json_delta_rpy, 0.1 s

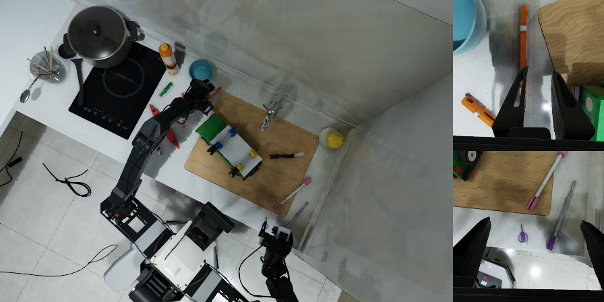R 296 -202 200, 66 24 -71, 34 -94 -1, 92. L 526 355 80, 52 -2 -85, -11 -99 -5, 22. Camera 237 8 1458, 12 10 -99, 65 -76 1

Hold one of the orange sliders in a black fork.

{"right": {"grip": 1.00}, "left": {"position": {"x": 2.6, "y": 3.2, "z": -2.7}, "rotation": {"roll": 0.0, "pitch": 0.1, "yaw": 0.2}, "grip": 0.25}}
